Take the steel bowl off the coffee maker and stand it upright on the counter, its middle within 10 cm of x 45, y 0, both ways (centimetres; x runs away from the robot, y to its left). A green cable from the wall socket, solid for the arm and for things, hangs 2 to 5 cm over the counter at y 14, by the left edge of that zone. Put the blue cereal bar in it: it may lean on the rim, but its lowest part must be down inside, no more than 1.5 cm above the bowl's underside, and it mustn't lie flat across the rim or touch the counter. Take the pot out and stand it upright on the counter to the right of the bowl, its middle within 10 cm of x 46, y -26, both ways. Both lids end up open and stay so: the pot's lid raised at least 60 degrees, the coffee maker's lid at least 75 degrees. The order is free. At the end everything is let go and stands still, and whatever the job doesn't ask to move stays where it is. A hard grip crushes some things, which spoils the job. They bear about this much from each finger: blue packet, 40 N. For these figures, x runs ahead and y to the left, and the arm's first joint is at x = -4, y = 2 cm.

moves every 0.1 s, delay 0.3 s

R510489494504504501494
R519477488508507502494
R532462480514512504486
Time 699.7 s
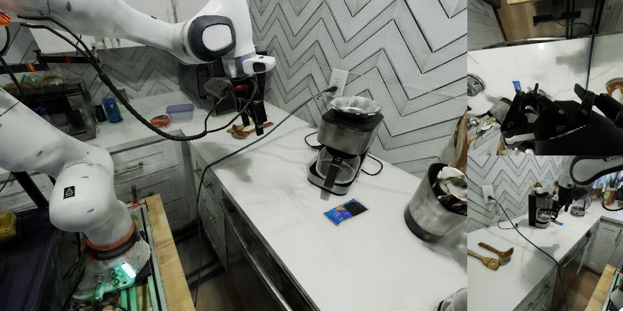C535 R516578391520598492463515592088e398500339

R541451476517515506491
R546446474519516507484
R550445475520516508491
R554451479520515508482
R557456482519515508489
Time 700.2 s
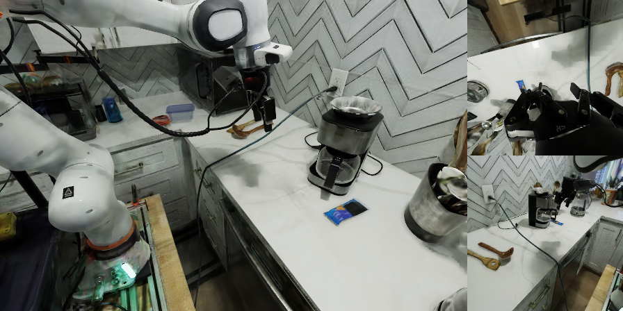C535 R524568384518598503476502597072e400500338

R557467487516512507487
R556475491514510507500
R554480494512509506500
R540486497508505505500
R541489498508505504495
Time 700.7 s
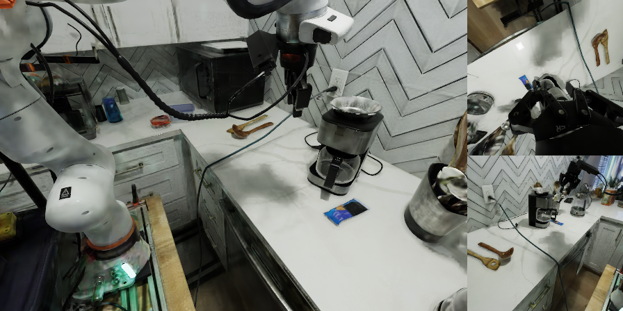C535 R542552375514596524498476597051e413499340

R543490498509505504495
R548490497510506504495
R540492496507505503500
R542494497507505503491
R543495499507505503492
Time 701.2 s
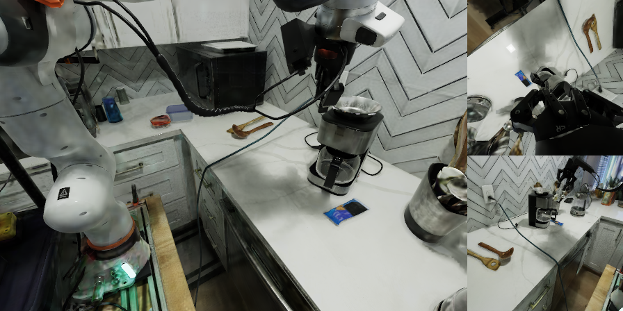C535 R557549373513593534508465593044e428501343

R543495499508505503492
R541496498507505503500
R530496499505504502500
R525495500504504502500
R521494501504503502500
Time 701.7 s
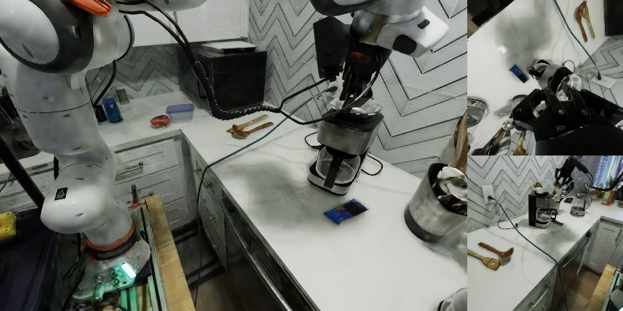C535 R571549371513590541516457589036e442505345

R519493501505503502500
R518493500504503502500
R516494499504503502500
R515495499503502502500
R514495500503502502500
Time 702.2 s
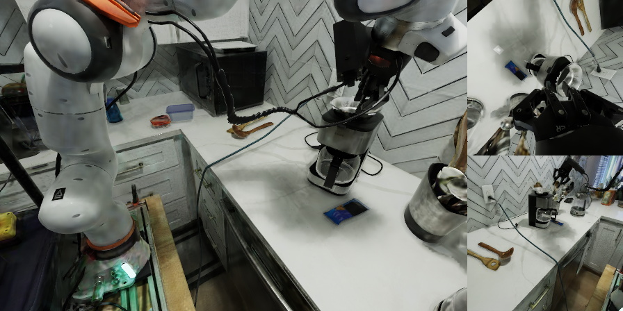C535 R579549371514588544520454586036e451509346

R513495500503502502500
R511495500503502502500
R508494500503502501500
R506494500
R503494501
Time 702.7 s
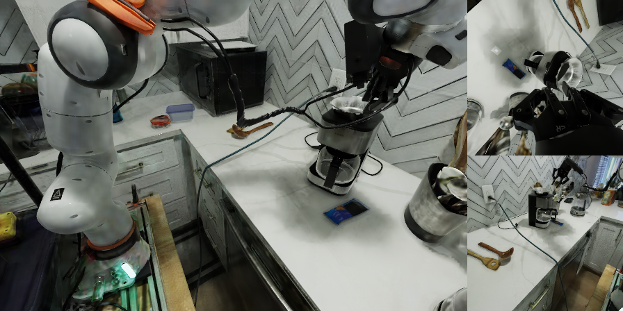C535 R583550370514588546522452585036e455511346

R503494501
R502494501
R502494501
R502495500
R501497499
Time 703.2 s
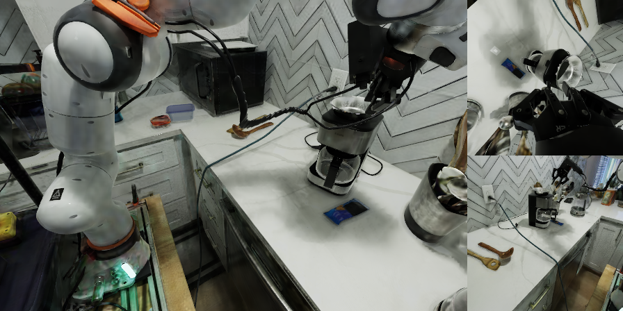C535 R584550370514587547523451584036e457512346

hold
hold
hold
hold
hold
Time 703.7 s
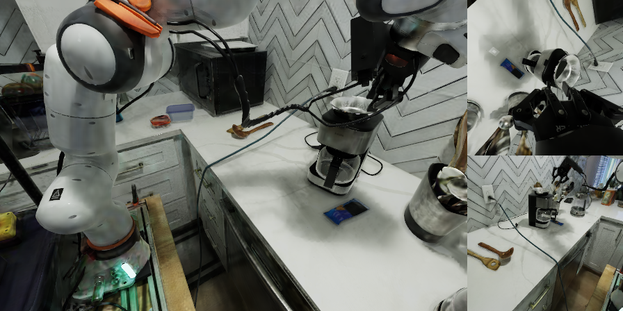C535 R585548370514586548524450583036e458513346

hold
R498509508
R497517514
R497517514
R498520517
R497519516
R497518514
R496516512
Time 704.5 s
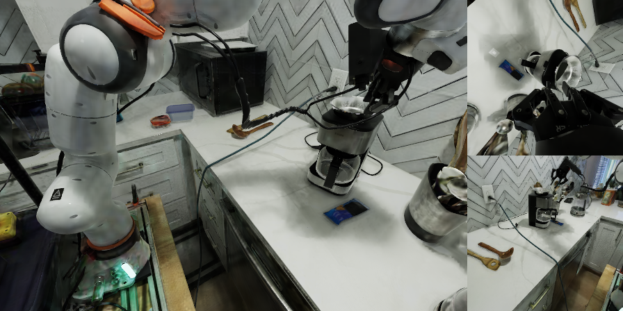C535 R585551373513587548524450583036e458513346

R496514510
R495511508
R495508506
R495507506
R495507507
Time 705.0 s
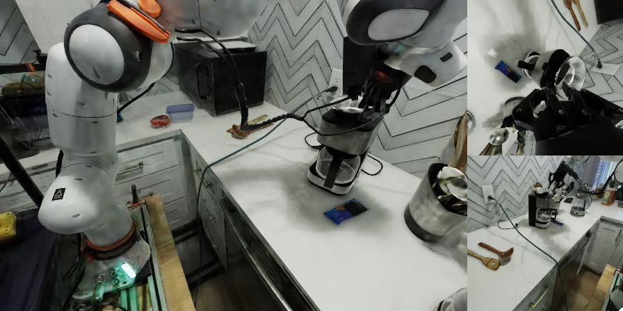C535 R586557377512587548525450583036e458513348

R495508507
R495508507
R495507506
R495504505
R494503504
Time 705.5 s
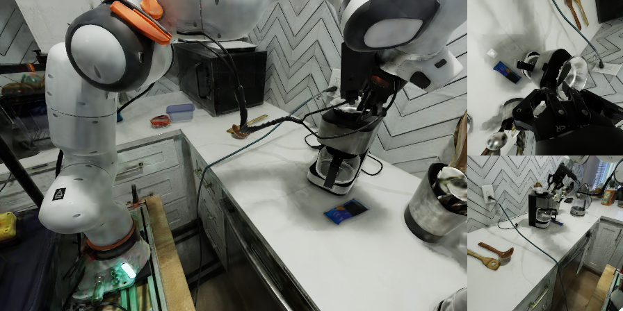C535 R586560378513587549525450583036e458513348

R494502503
R494501503499500498465
R494501503499499498465
R493502502499499499467
R494504500499499500477
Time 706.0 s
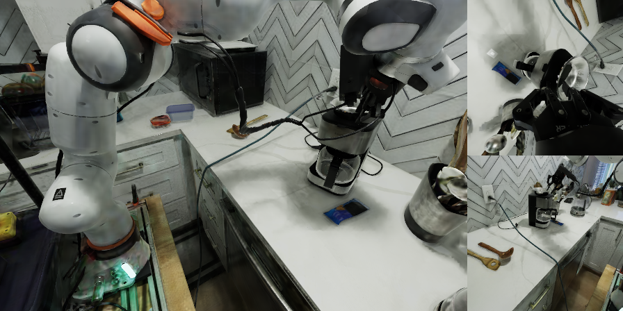C535 R586561379513586549525450583035e457513348

R496505498499499500488
R498506497498499500490
R499506497498499500490
R499505497498499501490
R500505498
